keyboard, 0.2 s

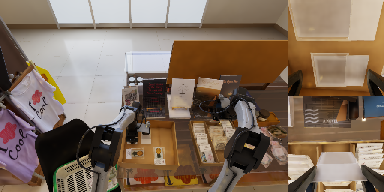R 452 743 505, -2 95 32, 100 1 2, 61. L -52 848 446, 3 100 2, 3 2 -100, 94. Camera 876, 1 74 67, 100 -2 0

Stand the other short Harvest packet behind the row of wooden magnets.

R> a1 x7
